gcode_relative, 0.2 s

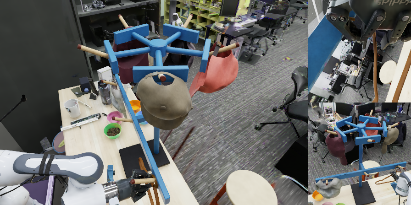R 661 -220 263, 94 15 -32, -22 -45 -87, 40. Camera 552 -579 1039, 23 71 -67, 95 -31 0

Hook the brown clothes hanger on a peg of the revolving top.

G91 G1 X0.0 Y0.0 Z0.0 A0.2 B0.0 C0.2 S0.3
